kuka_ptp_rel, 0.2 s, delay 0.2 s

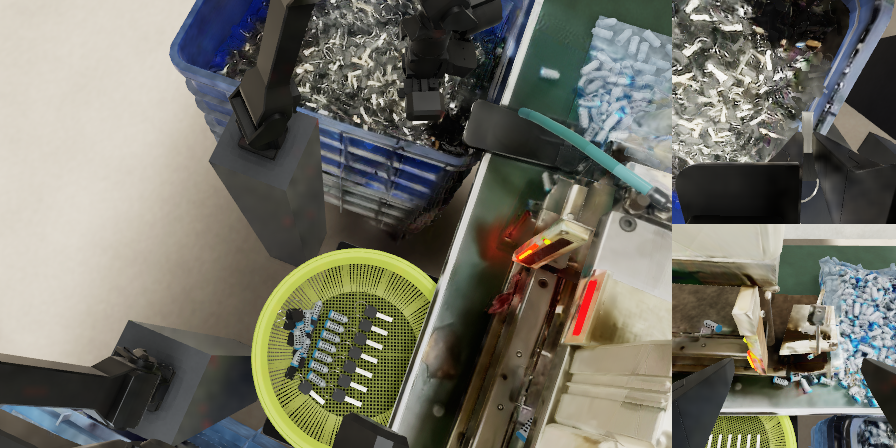R joints 2 69 74 -44 1 1, 350 -202 287, 77 0 -63, 1 -100 0, 86. L joints 46 108 52 -34 0 22, 200 418 -43, 0 1 -100, 41 -91 -1, 5. Camera 244 -73 767, -10 24 -97, 93 38 0

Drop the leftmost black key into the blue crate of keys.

L: PTP_REL {A1 7.50, A2 8.97, A3 0.72, A4 7.72, A5 0.16, A6 5.31}
L: GRIP(0.0)
